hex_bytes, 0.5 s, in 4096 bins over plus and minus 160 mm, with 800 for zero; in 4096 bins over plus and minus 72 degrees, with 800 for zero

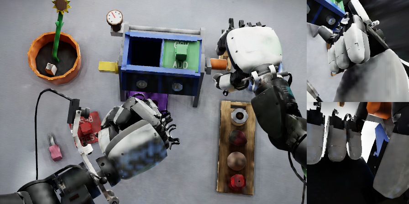R 136 811 312, -75 64 19, -9 18 -98, 37, tips 44 105 69, 46 42 75, 27 74 5, 40 74 -9, 51 73 -27. L -35 728 194, 13 88 45, 95 -24 20, 36, tips 35 -104 70, 35 -42 72, 12 -75 5, 24 -76 -10, 38 -78 -26. Camera 890, 0 96 27, 100 0 0

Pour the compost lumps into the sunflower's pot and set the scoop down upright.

8008008008008008008BA80080080080080080080080080080080080080080080061A823B0284E87AA248BD800800800800800800800800800800800800800800800
